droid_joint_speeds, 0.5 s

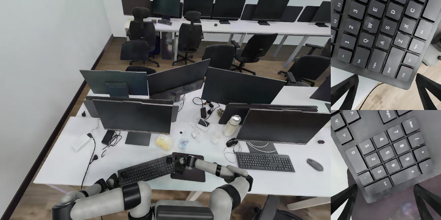R joints -44 43 -73 -118 16 54 -30, 344 -20 49, 3 31 -95, 100 -7 1, 84. L joints -38 104 -82 -118 31 9 -18, 198 371 43, 19 -22 -96, -76 -66 0, 83. Camera -50 76 1176, 64 1 -77, 5 -100 3

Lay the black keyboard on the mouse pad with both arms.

[-0.03, 0.20, -0.03, -0.06, 0.00, -0.13, -0.02, 0.09, -0.02, -0.03, -0.04, -0.15, 0.00, 0.14, 0.10, 0.10]
